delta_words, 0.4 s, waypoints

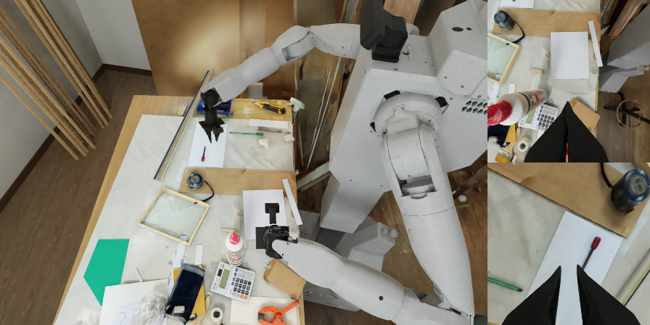R -139 1127 929, 5 92 -38, -93 -10 -36, 26. L 87 986 409, -2 88 48, 100 1 2, 0. Camera 1195, 0 82 58, 100 0 0

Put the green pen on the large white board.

R right 81 up 10 away 56 tipaway 13 ccw 38 tipleft 11 open 5 L right 0 tipaway 0
